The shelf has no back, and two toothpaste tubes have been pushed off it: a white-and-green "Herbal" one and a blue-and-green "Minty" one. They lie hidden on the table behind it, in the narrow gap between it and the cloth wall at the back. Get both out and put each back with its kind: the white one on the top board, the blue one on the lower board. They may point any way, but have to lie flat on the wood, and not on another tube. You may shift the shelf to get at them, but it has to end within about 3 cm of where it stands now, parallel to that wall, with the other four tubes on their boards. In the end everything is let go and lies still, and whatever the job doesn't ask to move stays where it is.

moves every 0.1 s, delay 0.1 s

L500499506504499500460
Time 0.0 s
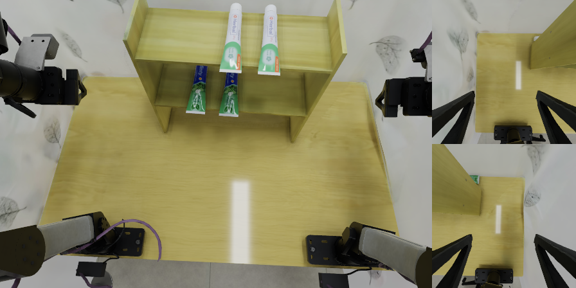C566 R591618325502588547600499498090 L413619334502589545600499498090

L501498511508498501460
L506503513512498501479
L510505513516499502500
L519511512520500501500
L524514513523501501500
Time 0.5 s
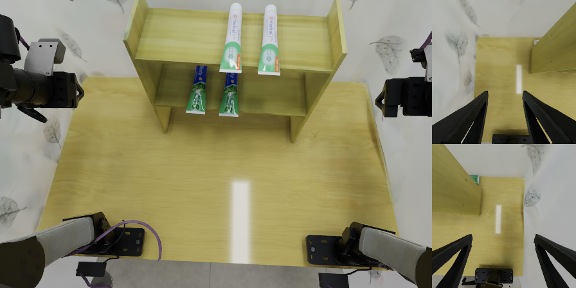C566 R591618325502588547600499498090 L416625336501585553600500497050

L530519514526501500500
L532520516528501499500
L533519517529500497500
L532516518529500496500
L530513519529499495500
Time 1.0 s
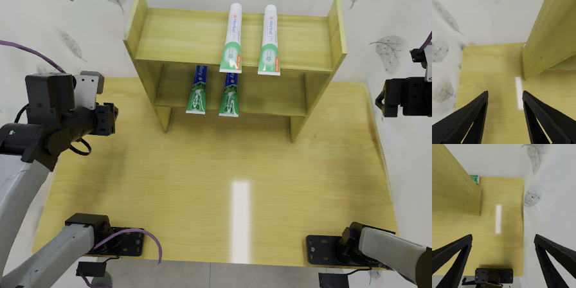C566 R591618325502588547600499498090 L431643335506571570599502490050

L529510519528498494500
L526506519527498493500
L525502519526498493500
L521498518525497492500
L520498517524497492500
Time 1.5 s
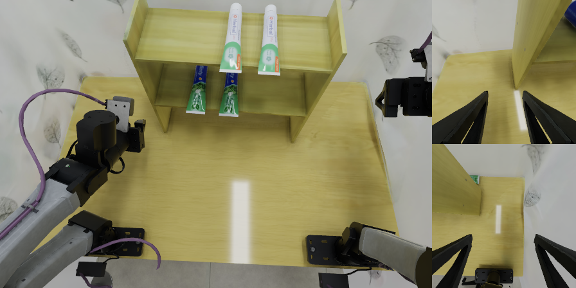C566 R591618325502588547600499498090 L443657337512554583599501486050

L517496516522497493500
L516495515521498493500
L514492514519498493500
L513493512517498493500
L511492510514498494500
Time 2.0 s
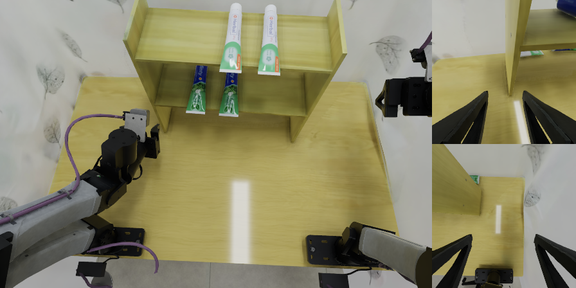C566 R591618325502588547600499498090 L449667339513543589599501485050

L510493508512499495500
L507493507510499495500
L506495505508500496500
L505498502504500498500
L505501500502501499500
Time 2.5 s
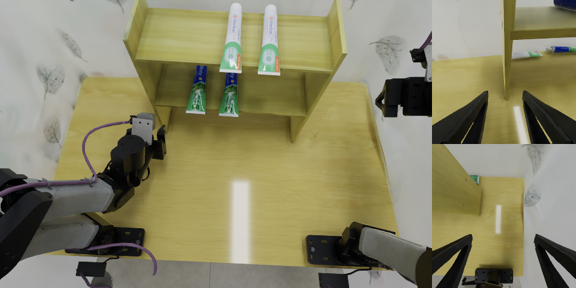C566 R591618325502588547600499498090 L451670340514539591599501484050

L503500499
hold
L501497500
L502496501
L502496501
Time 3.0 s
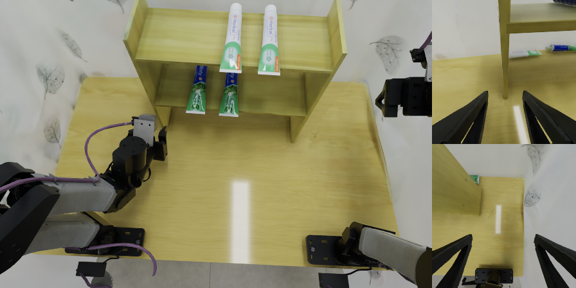C566 R591618325502588547600499498090 L452671340514539591599501484050

L501497500
L501496500
L501496500
L501497500
L501496500
L501497500
L501497500
L501497500
L501497500
L501497500
L501497500
L501497500
L501497500
L501497500
L501497500
L501498500
L501498500
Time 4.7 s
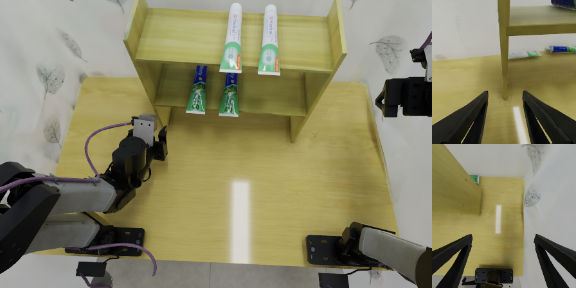C566 R591618325502588547600499498090 L452670340515538591599501484050

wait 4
L498489506505497499500
L497480511509494499500
L501476521511494499500
L506474530512495499500
L510478535509498499500
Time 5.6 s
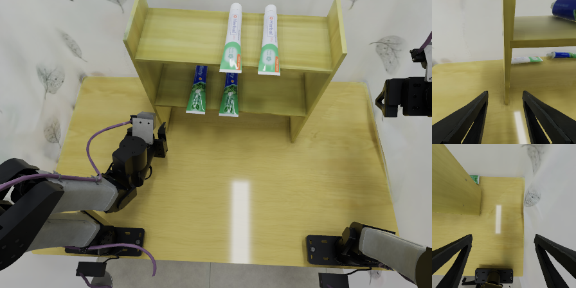C566 R591618325502588547600499498090 L452668344511533594599501488050

L511482535507500498500
L504488528504499499500
L500495521501498500500
L499496512
L500497508
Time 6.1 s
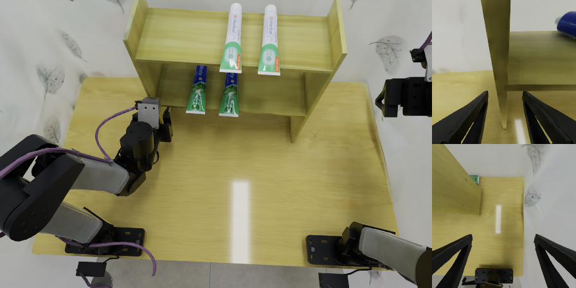C566 R591618325502588547600499498090 L454664353509528596600500491050

L500499506
L500499506
L500499506
L500499506
L500499506
L500500505
L500501502
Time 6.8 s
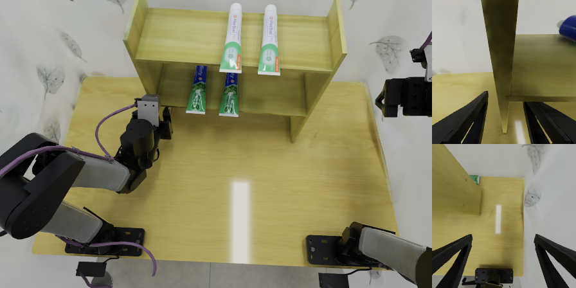C566 R591618325502588547600499498090 L454663354508527596600500492050

hold
hold
hold
hold
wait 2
L501501500499501500460
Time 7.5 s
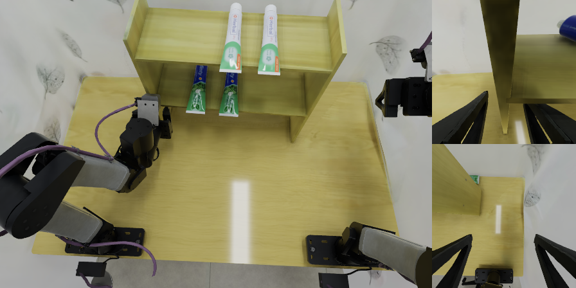C566 R591618325502588547600499498090 L454664354508527596600501491050

L501501500499501500460
L501501500499500500470
L501501500500500500489
L502501499500500500492
L502501499500500500492
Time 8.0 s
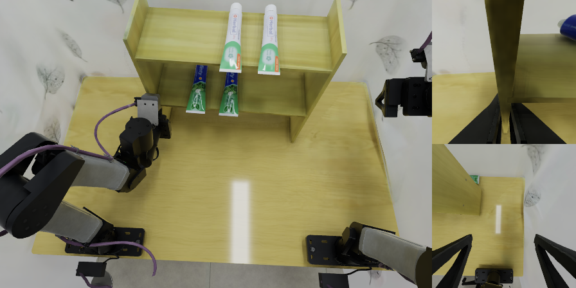C566 R591618325502588547600499498090 L453664354508528596600500491008

L501501499500500500492
L501501499
L502501499
L502501499
L502501499
L502501499
L501501499
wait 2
R496499511505494499467
R492498523509488498467
R484504537513479497482 L496501499
R475508548516472496500 L491501499
R465519556517466495500 L477501498
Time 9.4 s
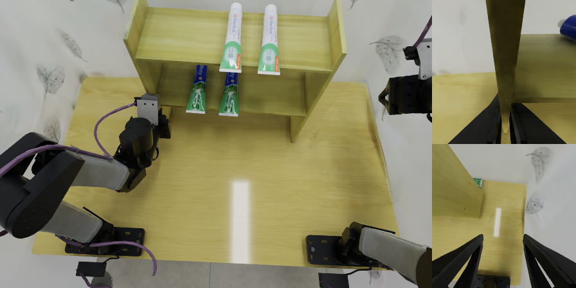C566 R588621331497585552599497511057 L453664355509528596600500490008

R460525561518463495500 L463501496
R460526559519464496500 L451501493
R462523556519465498500 L445501492
R462519554521467499500 L444501492500496500492
R460517552522466499500 L444501493500496500492
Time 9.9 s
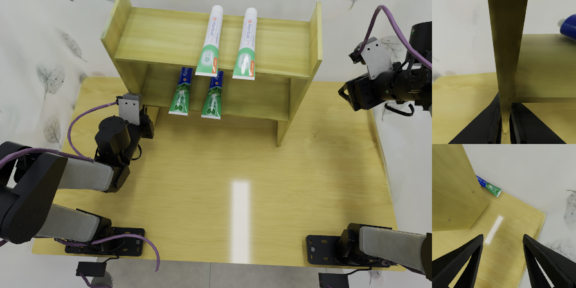C566 R575637350476578557587490549057 L439664355513528595599500486008

R456521552524464500500 L444501492500495500492
R453523553526462501500 L444501492500495500492
R450530552527461503500 L451501493500495500492
R448534551527460505500 L457501493500495499492
R449536547525463507500 L471501494500495499492
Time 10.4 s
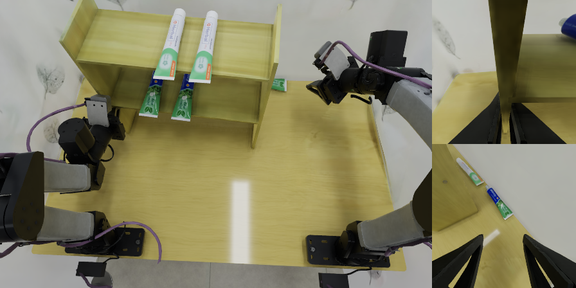C566 R559655368450566556560480577057 L420664353513528595599500486008

R450536543523466508500 L482500496500495499492
R454526539520472508500 L489500497499495499492
R458517536518478508500 L491500498499495499492
R465510529514485506500 L491500498500495499492
R471510523509491505500 L491500498500495499492
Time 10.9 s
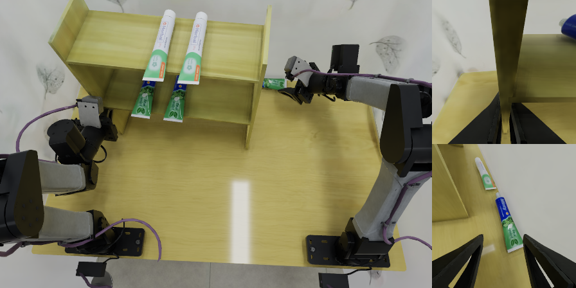C566 R545675381430554547538472588057 L418664353513528595599500486008

R478508514504494503500 L491500498500495499492
R483507508501496502500 L491500498500495499492
R488502504500497502500 L491500498500495499492
R492499503500498502500 L491500498500495499492
R494499503 L491500498500495499492
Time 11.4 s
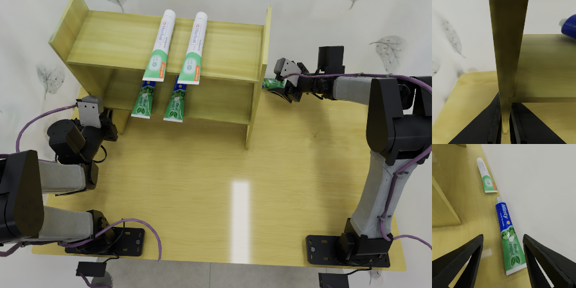C566 R540678383428553545534470589057 L418664353513528595599500486008

R494499503 L491500498500495499492
R495499503 L491500498500495499492
R494499503 L491500498500495499492
R495499503 L491500498500495499492
R495499503 L491500498500495499492
R494499503 L492500498500495499492
R495499503 L492500498500495499492
R495499503 L492500498500495499492
R494499503 L492500498500495499492
R495499503 L492500498500495499492
R494499503 L491500498500495499492
R494499503 L492500498500495499492
R495499503 L492500498500495499492
R495499503 L492500498500495499492
R494499503 L492500498500495499492
R494499503 L492500498500495499492
R495499503 L492500498500495499492
R495499503 L492500498500495499492
R494499503 L492500498500495499492
R495499503 L492500498500495499492
R494499503 L492500498500495499492
R494499503 L492500498500495499492
R494503507499501500500 L492500498500495499492
R493506512498504499500 L492500498500495499492
R487512518499504497500 L492500498500495499492
R481517522500504497500 L492500498500495499492
R479523522500503497500 L492500498500495499492
R480526521501501498500 L492500498500495499492
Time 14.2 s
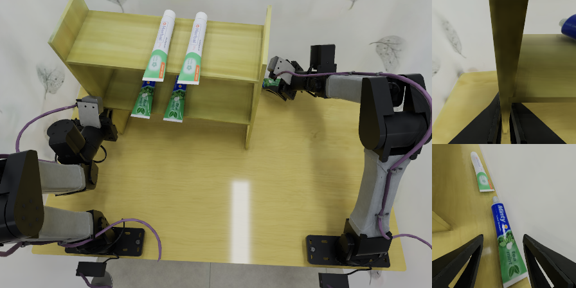C566 R535683388432556547536470588057 L418664353513528595599500486008

R485525518 L492500498500495499492
R489522515501499501500 L492500498500495499492
R493516509500499501500 L492500498500495499492
R494512506499498502500 L492500498500495499492
R494507503 L492500498500495499492
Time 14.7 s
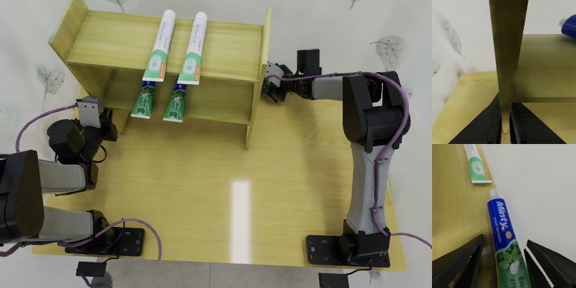C566 R532691392432557546535470589057 L418664353513528595599500486008

R494507501 L492500498500495499492
R495508499 L492500498500495499492
R495507499 L492501498500495499492
R495507499 L492500498500495499492
R495507499 L492500498500495499492
R495507499 L492500498500495499492
R495507499 L492500498500495499492
R496507498 L492500498500495499492
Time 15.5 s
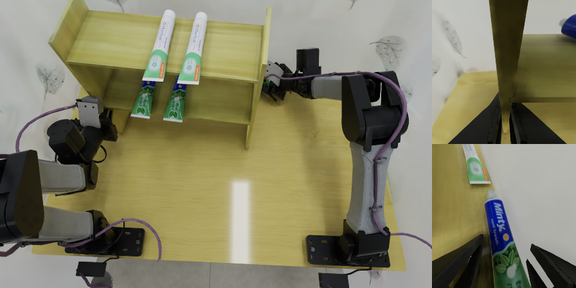C566 R532691393431556546535469589057 L418664353513528595599500486008

R497507497 L492500498500495499492
R498507497 L492500498500495499492
R498507497 L492500498500495499492
R499507497 L492500498500495499492
R499507496 L492500498500495499492
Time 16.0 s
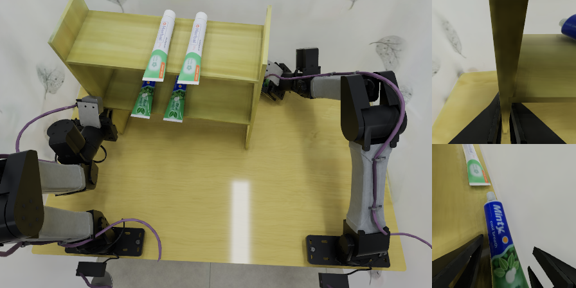C566 R531691393430555546534469589057 L418664353513528595599500486008

R499507496 L492500498500495499492
R499507496 L492500498500495499492
R499507496 L492500498500495499492
R499507496 L492500498500495499492
R499507496 L492500498500495499492
R499507496 L492500498500495499492
R499507496 L492500498500495499492
R499507497 L492500498500495499492
R499507497 L492500498500495499492
R499507497 L492500498500495499492
R500507497 L492500498500495499492
R500507497 L492500498500495499492
R500507497 L492500498500495499492
R500507497 L492500498500495499492
R500506497 L492500498500495499492
R500506497 L492500498500495499492
R501506497 L492500498500495499492
R501506497 L492500498500495499492
R500506497 L492500498500495499492
R501506497 L492500498500495499492
R501506497 L492500498500495499492
R501508496498501498500 L492500498500495499492
R501509495497501498500 L492500498500495499492
R501510494497501497500 L492500498500495499492
R501511493496501497500 L492500498500495499492
R501511493496501497500 L492500498500495499492
R501511493496501497500 L492500498500495499492
R501511493496501497500 L492500498500495499492
R501511493496501497500 L492500498500495499492
R501511493496501497500 L492500498500495499492
R501511493496501498500 L492500498500495499492
R501511493496501498500 L492500498500495499492
R501511493496501497500 L492500498500495499492
R501511493496501497470 L492500498500495499492
R502511493496501497470 L492500498500495499492
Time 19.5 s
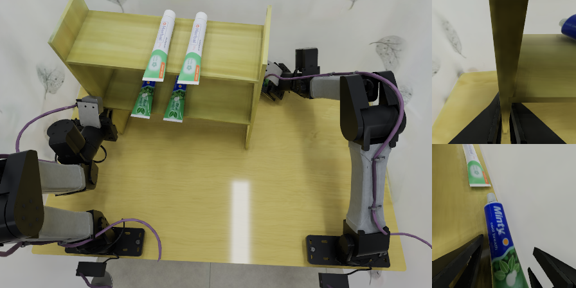C566 R530691393430556545534470589042 L418664353513528595599500486008

R503509495497501498485 L492500498500495499492
R505509495497501498493 L492500498500495499492
R505509495497501498493 L492500498500495499492
R505508495497501498493 L492500498500495499492
R505508495497501498490 L492500498500495499492
R505509495497502498490 L492500498500495499492
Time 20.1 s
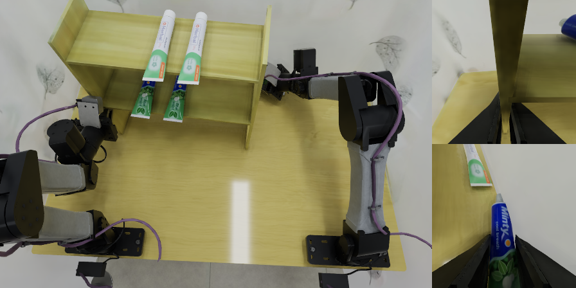C566 R530691393431556546534469589034 L418664353513528595599500486008

R505508495497501498490 L492500498500495499492
R505508495497501498490 L492500498500495499492
R505508495497501498490 L492500498500495499492
R505508495497501498490 L492500498500495499492
R505508495497501498490 L492500498500495499492
R505508495497501499490 L492500498500495499492
R504507495497501499490 L492500498500495499492
R505505492494502499490 L492500498500495499492
R506502489492503498490 L492500498500495499492
R512488485489506497490 L492500498500495499492
R517473481487509497490 L492500498500495499492
R531457469484517496490 L492500498500495499492
R541440465485524497490 L492500498500495499492
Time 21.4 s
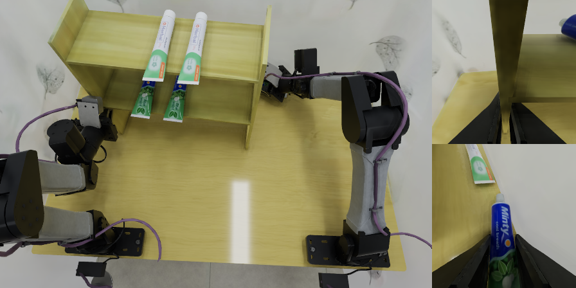C566 R533691386436564542538479590034 L418664353513528595599500486008

R550429459487531497490 L492500498500495499492
R555418463491536497504 L492500498500495499492
R552414461495539496500 L492500498500495499492
R546417456497541495490 L492500498500495499492
R531426446497540494490 L492500498500495499492
